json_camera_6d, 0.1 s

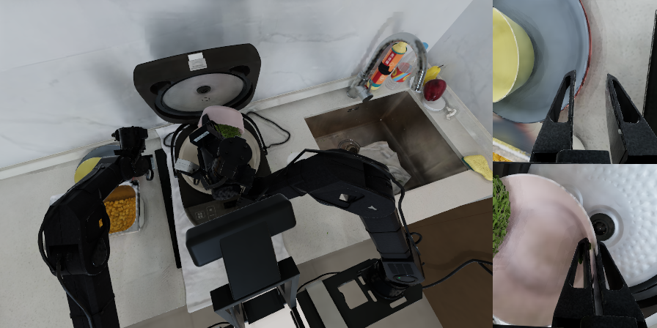R -92 -103 532, -28 -82 50, -49 -32 -81, 4. L -364 -2 743, -46 -3 89, 88 -15 45, 23. Camera 759, 1 -40 -92
{"right": {"position": [-0.092, -0.103, 0.532], "rotation": [-0.822, 0.476, 0.312, -0.494, -0.322, -0.808], "gripper": 0.004}, "left": {"position": [-0.364, -0.002, 0.743], "rotation": [-0.120, -0.988, -0.099, 0.880, -0.152, 0.450], "gripper": 0.023}}

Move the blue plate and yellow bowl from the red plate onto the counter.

{"right": {"position": [-0.095, -0.096, 0.536], "rotation": [-0.812, 0.475, 0.339, -0.510, -0.297, -0.807], "gripper": 0.000}, "left": {"position": [-0.368, -0.005, 0.751], "rotation": [-0.118, -0.987, -0.108, 0.880, -0.154, 0.449], "gripper": 0.023}}
